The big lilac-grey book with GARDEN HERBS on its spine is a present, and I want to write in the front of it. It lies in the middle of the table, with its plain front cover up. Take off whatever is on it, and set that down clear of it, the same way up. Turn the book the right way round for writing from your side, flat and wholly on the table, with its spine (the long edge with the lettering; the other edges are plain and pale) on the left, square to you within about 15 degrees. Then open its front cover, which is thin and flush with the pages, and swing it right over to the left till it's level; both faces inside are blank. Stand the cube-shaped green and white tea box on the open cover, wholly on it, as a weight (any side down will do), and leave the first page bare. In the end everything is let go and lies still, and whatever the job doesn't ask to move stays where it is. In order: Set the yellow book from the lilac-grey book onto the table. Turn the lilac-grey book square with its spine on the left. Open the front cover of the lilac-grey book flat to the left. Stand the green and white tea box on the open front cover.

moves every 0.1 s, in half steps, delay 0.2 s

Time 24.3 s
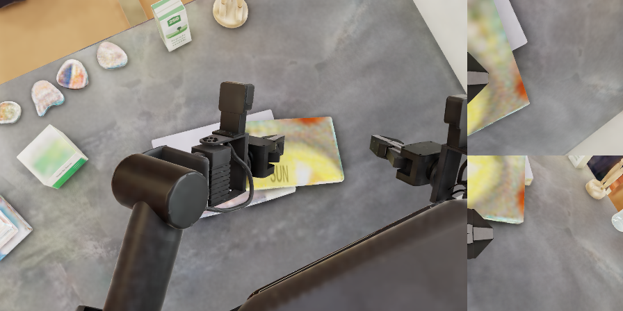C580 R568713298451572548587544522000e628635203 L525715298555575536583452471000e464659207

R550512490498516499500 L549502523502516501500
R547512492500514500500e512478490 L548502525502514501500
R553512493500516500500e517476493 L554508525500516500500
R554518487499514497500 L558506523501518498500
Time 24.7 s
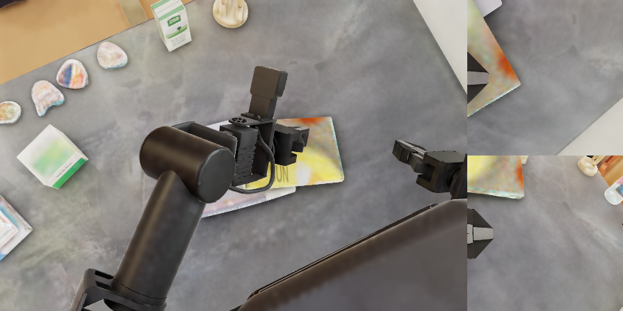C580 R579715297457573554589544512000e628631199 L535717302559575530579453462000e466656219

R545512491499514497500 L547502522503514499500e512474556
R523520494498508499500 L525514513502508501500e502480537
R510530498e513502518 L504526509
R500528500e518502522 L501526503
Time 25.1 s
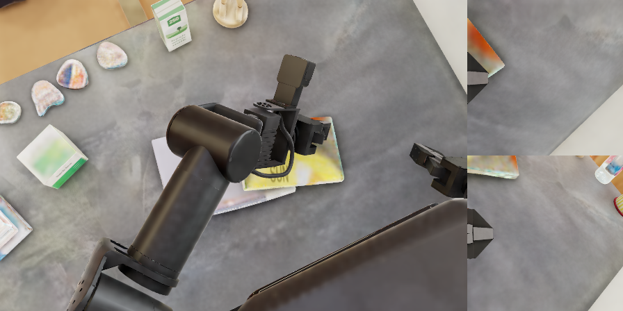C580 R587718295463573557590543504000e630628198 L545719305563574524575451454000e470653228

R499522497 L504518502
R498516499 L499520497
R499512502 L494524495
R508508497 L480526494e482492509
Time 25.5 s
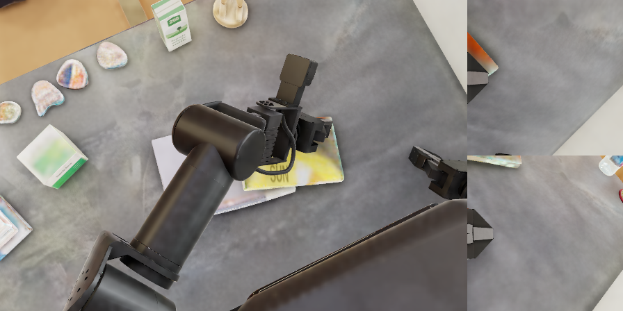C580 R588723295463573557590543503000e631629200 L547722307564573524574451453000e470651230

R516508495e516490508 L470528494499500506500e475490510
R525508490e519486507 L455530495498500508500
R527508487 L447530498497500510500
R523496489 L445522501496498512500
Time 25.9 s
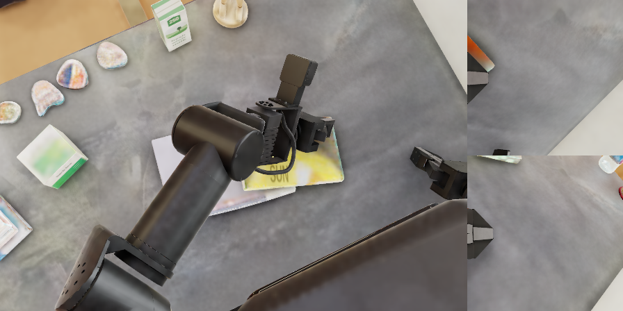C580 R590725295463573558590543503000e632628201 L547722308566571524572450452000e468650231

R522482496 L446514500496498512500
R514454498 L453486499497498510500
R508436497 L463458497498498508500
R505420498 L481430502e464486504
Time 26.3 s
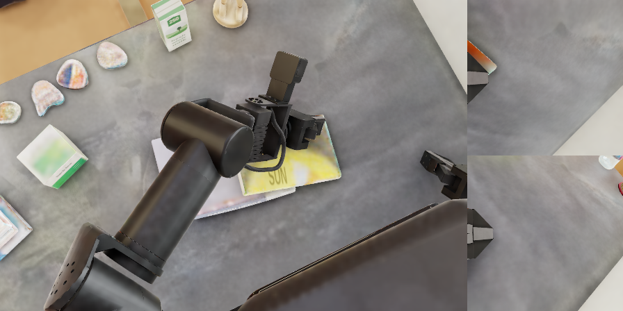C580 R594723293463573557590543502000e635624201 L542721308564573524573451453000e465649232

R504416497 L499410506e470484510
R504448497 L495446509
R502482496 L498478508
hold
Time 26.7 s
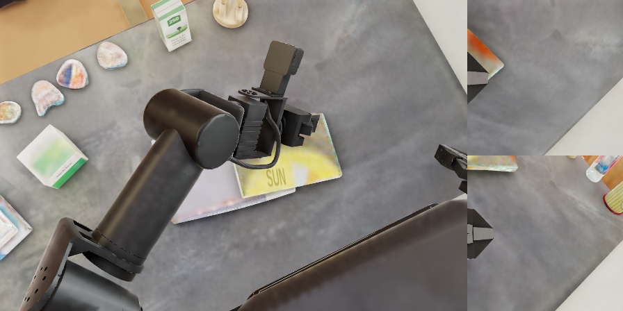C580 R595709293463573557590544502000e638616198 L538709307562575523575452454000e459648232

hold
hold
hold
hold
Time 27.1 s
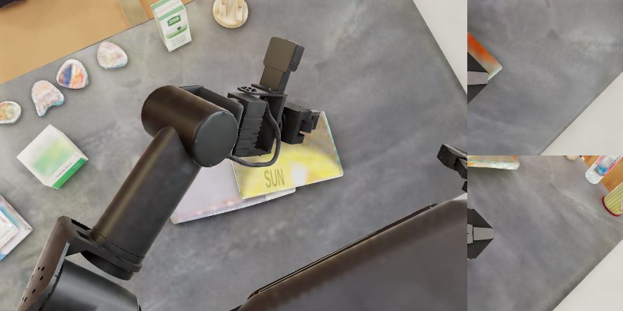C580 R595708293463573557590543503000e638614197 L538708308562575524575453454000e458648231

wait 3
R482504500508490502500 L473502486500492500500
R463508497517480502500 L447504473500482500500
R464512495517484502500 L447512468498482499500
R462510496516482504500 L450512466498482499500
R455512495517480502500 L444508465498478499500
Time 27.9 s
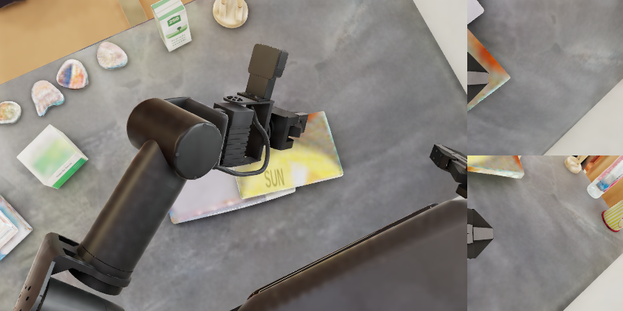C580 R591708293458568559589543514000e638616197 L531708305560575529578454459000e455650225

R462510496515482501500 L449508467498482499500
R453512499514480503500 L449510467499482497500
R447514502515476501500 L443508466499478497500
R451512504513480502500 L447512467498482499500
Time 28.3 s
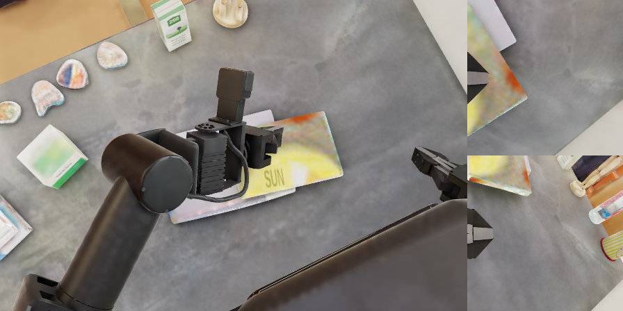C580 R583710292449561561586541531000e636620198 L521709300555575536583453470000e449653213

R447514511503482499500 L454508467498484499500
R436516519496480495500 L451506468498482499500
R433510526496480495500 L451510468498482499500
R452504520498488499500 L470508476500488500500
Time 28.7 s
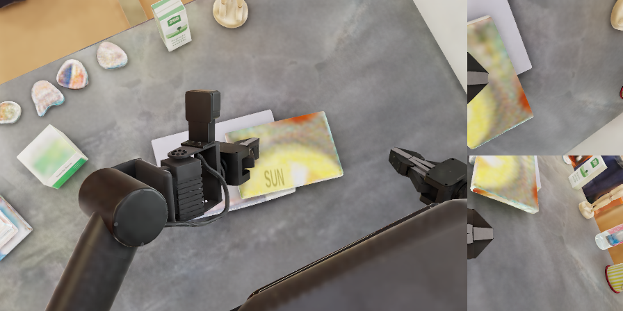C580 R573713293441559555581539545000e636625203 L510710294551575543586453481000e444653201

R463504519495492497500 L476506481500492500500
R467508517491494495500 L475504483498492499500
R467500521493494496500 L474506485498490499500
R472502515495494497500 L480504486500492500500e503502472
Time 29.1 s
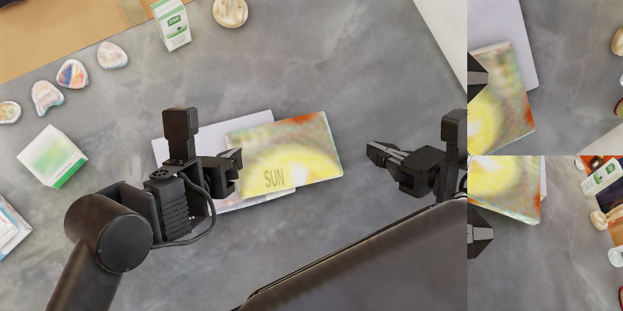C580 R564716296439563548578539549000e637630211 L503711290547575547587453488000e442652193

R477500515496496498500 L487504486500494500500
R481502511496496498500 L490504488
R484500510496496498500 L490504493498496499500
R487500509 L491502495
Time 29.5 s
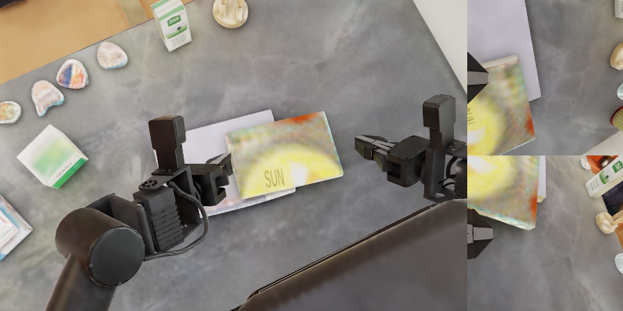C580 R559716299439567543578539549000e637634217 L499711288544575550588453492000e441652188

R487498507498498499500 L494502495500496500500
R488502505 L494502495
R489500508498498499500 L493502492500496500500
R493502505 L493502496
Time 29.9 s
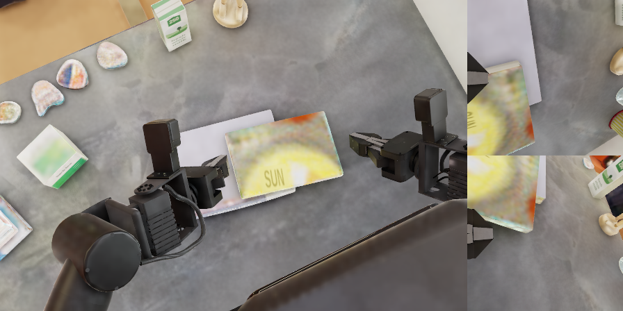C580 R557717300439568541577539550000e636636220 L497711287543575550588453495000e441651187

R496500503 L497502496
hold
hold
hold
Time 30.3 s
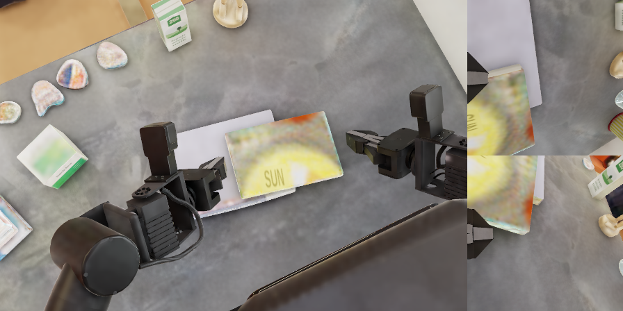C580 R556717301439569540577540550000e636637221 L496712286542575551588453496000e441651186

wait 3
R494510499 L503522499
R489520499497500501500 L504546500
R486524497 L508552497
R486524497 L510544498
R478514495 L519524503
R471504494 L529508506
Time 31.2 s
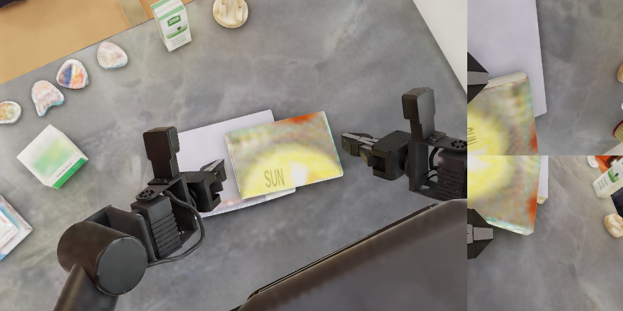C580 R554720300439570539577540549000e634639222 L496719287542575551588453496000e442652186

R470494494 L534494508
R468488493 L532492507
R475488496 L525492504
R470484494 L534486504500504496500
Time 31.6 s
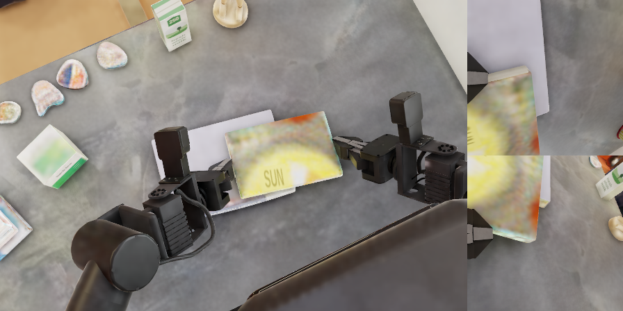C580 R550722299441570539578539549000e632641222 L499721288541576551589454497000e445654187

R463480490499498506500 L541484503499504493500
R463480488499496506500 L543482504500504491500
R464476486500496509500 L542476501500504491500
R464472486499496511500 L543470499501506489500e518508500
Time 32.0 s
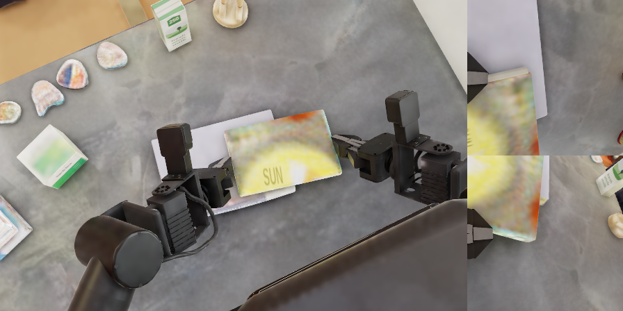C580 R550722300443572540580536548000e631641221 L499721289538577551590457498000e446654188

R467466485497496510500 L545464500504506488500e516508499
R469462486497496510500 L547460499502504487500
R469468486499496511500 L548466498502506487500
R469476486499496511500 L548476498502506487500
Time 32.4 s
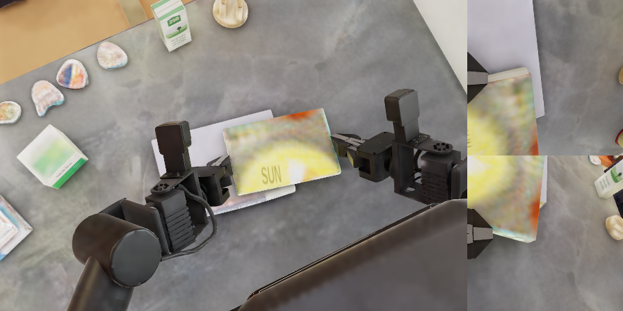C580 R549719300443572540580536548000e632641221 L498719289537578551591458499000e447655188

R469482486497496510500 L548480498502506487500
R469482486497496510500 L548480498502506487500
R468482488497496510500 L549480496502506487500
R468480488499496511500 L548480498502506487500
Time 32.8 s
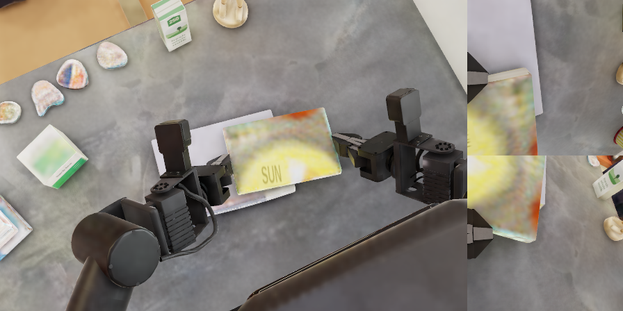C580 R549718300443572541580536548000e632640221 L498718289537578551591458499000e447655188

R468480488499496511500 L548480498502506487500
R468480488499496511500 L548480498502506487500
R480480486499500511500 L558480500502510487500
R490480484499502511500 L567478505502514487500
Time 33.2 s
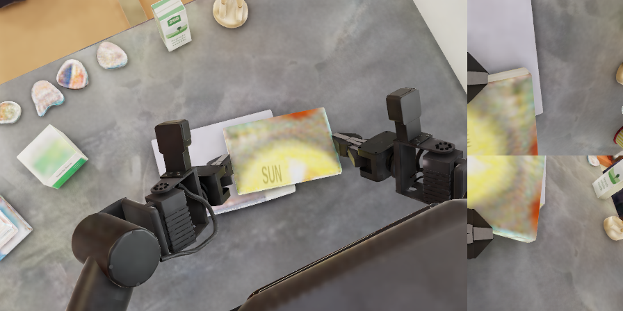C580 R549718300443572541580536548000e632640221 L498718289537578551591458499000e447655188

R500482482497506510500 L575480507502516487500
R502480483497506510500 L579482509501518489500
R505480482497508510500 L581482508501518489500
R508480484499510511500 L585480510502520487500
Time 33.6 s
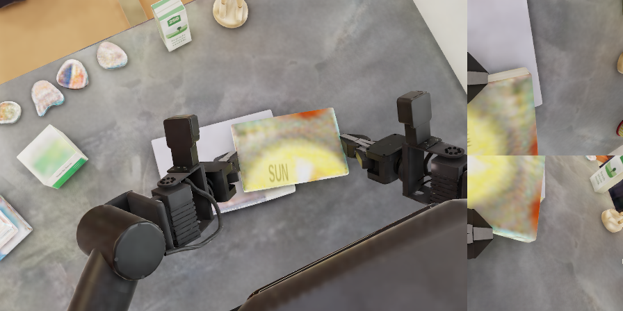C580 R555718299446572544583536544000e633638217 L503717291540578549590458493000e448655192

R511482483499512511500 L588482509500522487500
R513484484499512511500 L589482510499522488500
R514482487500510509500 L591482511499522488500
R515482488500510509500 L592482509499522488500
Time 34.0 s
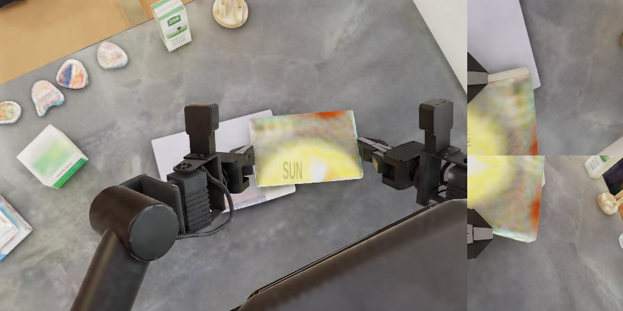C580 R562718298450572548586536536000e634634212 L510717294544577546589457486000e450656198

R515482488502512510500 L595482508501522489500
R515484488501514512500 L595482508501522489500
R515486488499512511500 L596482506499524488500
R516486490500512509500 L597480504499524488500
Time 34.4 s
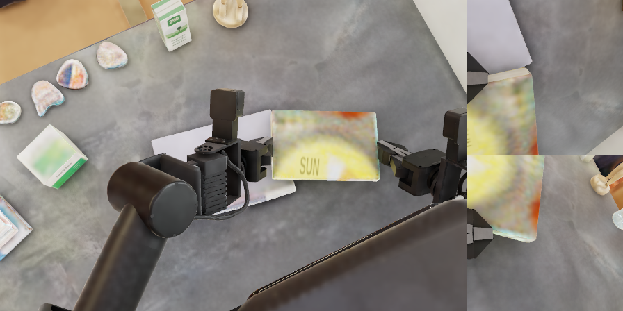C580 R571717296455572554589536527000e634630206 L519717298548577541588458477000e453656207

R515488492503512508500 L595482503498524490500
R513490491502512510500 L594486501498522490500
R512494495502510510500 L592488500499522488500
R511496497502510510500 L589490498497522487500
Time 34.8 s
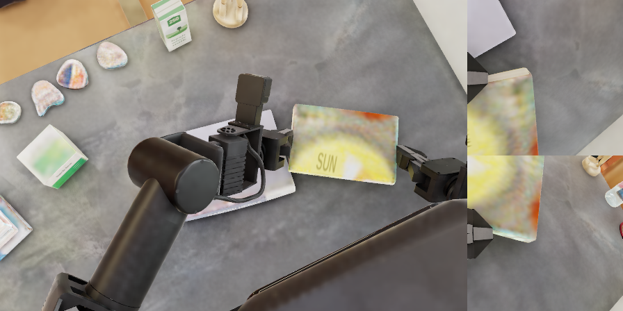C580 R580718294461572558592536517000e632627200 L528718301552578535585458468000e458655216

R505498498503508508500e505492498 L585494496497520489500
R504500500503508508500e507494504 L583496495498518490500
R500502500503506508500 L578498493498518490500e522484540
R496500500503506508500 L574498491498518490500e519482541
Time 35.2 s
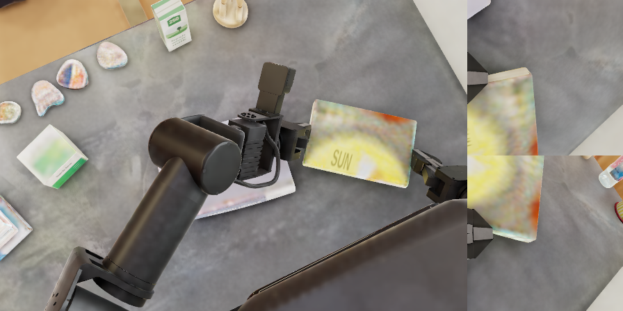C580 R587720293466571561593537509000e632625197 L537720305556577530581457460000e462653224

R485502503503502508500 L561500486497514492500
R477506506503498508500e506510514 L551502483497508492500
R470504510504496509500e508510520 L545502482498506490500
R469502509505496507500 L543500482497506489500
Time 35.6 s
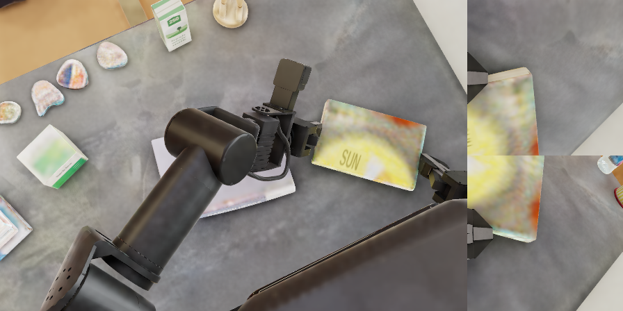C580 R591723291469572562593536504000e631625197 L541723306557577527579457456000e464650230

R470500507503496508500 L544498480496508491500e506496510
R470496507503496508500 L543494482497508492500e505494512
R479494505504496509500 L531492487498506490500
R489496503504496509500 L520494488498506490500
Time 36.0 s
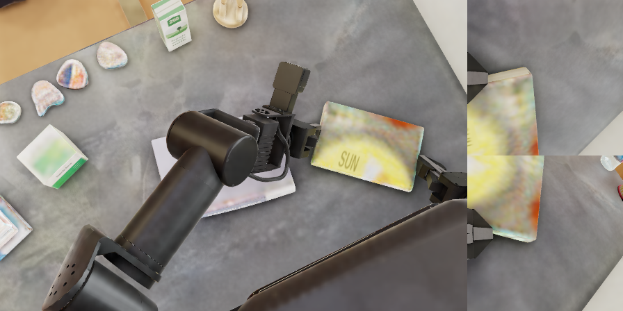C580 R592726291470572562593536504000e632627199 L542726306558577526578457456000e465650231

R500498500504496506500e511496510 L507498490497506492500
R512500499e515494510 L497502496498504495500
R515492497 L488494501
R519484494 L480484503
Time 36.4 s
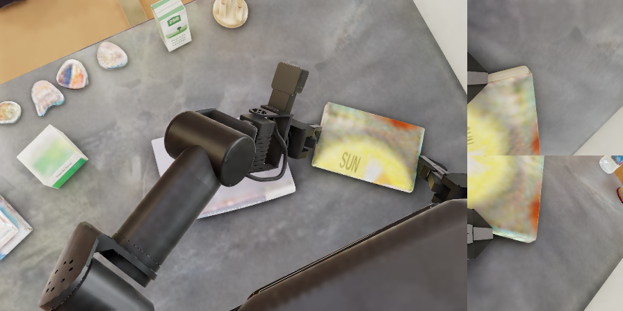C580 R592727291466570563592539506000e633626200 L542726305561575525576454454000e463649232

R517458497 L484458505e470486507
R513438497 L487438507e467484508
R508424497 L490424506
R505416498 L495416506
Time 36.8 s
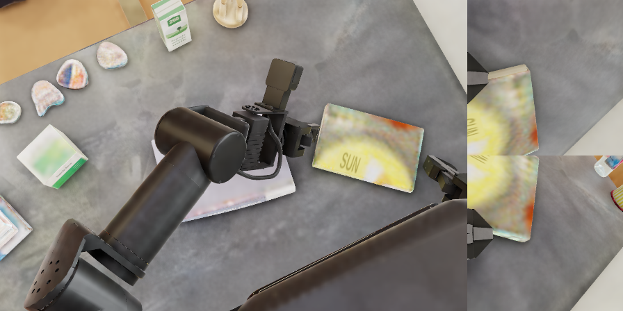C580 R595721291465569563591540506000e636621200 L540720305562575524575452454000e460648232

R503448499 L497448505
R504482497 L497482505
hold
hold
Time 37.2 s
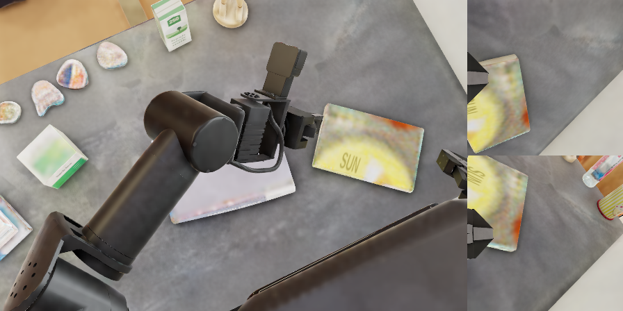C580 R595709290465569563591540507000e640612197 L539708306562575524575453454000e456646232

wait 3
R470500505505494498500 L481500484498494504500
R439498509509486496500 L463502468497488510500
R420496515513482497500 L453508456495486509500
R450496510507488499500 L474506471496492503500
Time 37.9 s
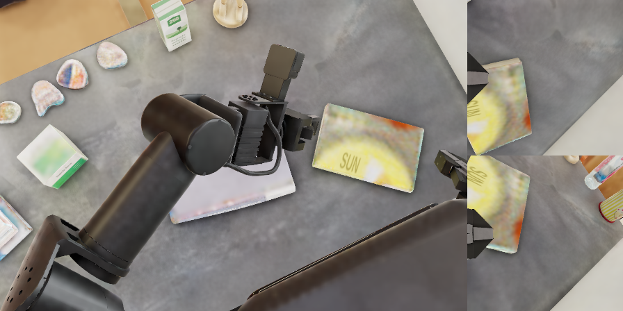C580 R593709291465569563592538510000e639613198 L536708304559577526578455456000e454647230

R450498510507490499500 L472506470497490505500
R436498510511486497500 L462504465497486510500
R421496514513482497500 L456508455495486509500
R450496510507488499500 L474506471495492504500
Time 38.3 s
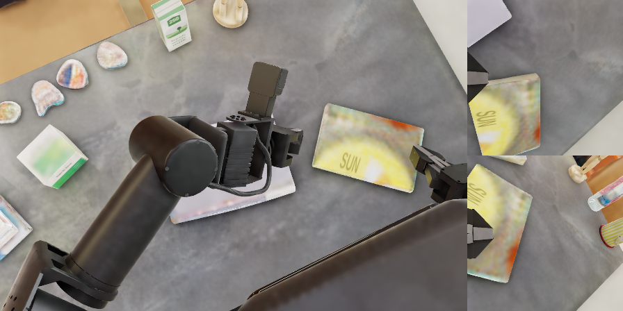C580 R579709293460565564591534523000e639619201 L528709297551581530585460465000e450650222

R450498510505490498500 L474506471495492504500
R437500513507486495500 L462504465498488508500
R421496518509484496500 L454508454497486510500
R450496515505490498500 L475506469497490505500
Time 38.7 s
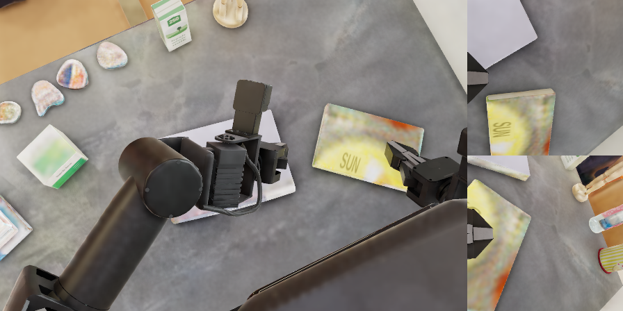C580 R570709295456564564590530532000e638624204 L522709292545584531588463471000e447651215

R451496518502492496500 L474504471495490504500
R440500521499490493500 L464502466496488507500
R423494528503486495500 L452506458497486510500
R451494522504490497500e480534521 L472506470497490505500
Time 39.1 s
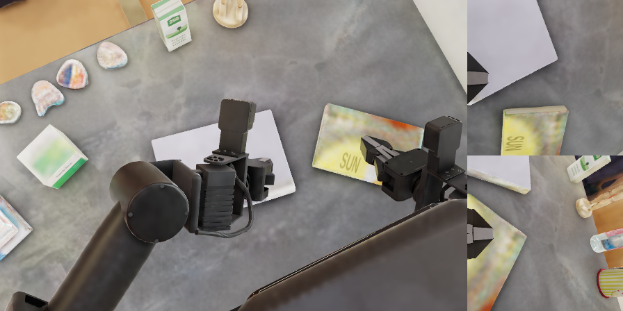C580 R559709297454564561588525539000e636630209 L515710285538587533592468479000e444652207

R452496523498494495500e474538525 L474506471495490504500
R442502526493494492500 L464504466496488507500
R425494541496492494500 L455506457497486510500
R451492529 L472506470497490505500e498502461
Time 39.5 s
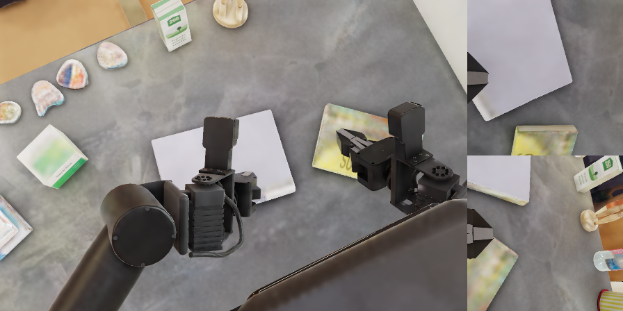C580 R548710301454568557587521544000e632638216 L507711279530589534595473487000e441652199

R453496530496498495500 L475506469495490504500e502502461
R446508531488498489500 L463504463496486507500
R429498547489496490500 L456506455495486509500
R453494535494498495500 L472506470497492505500
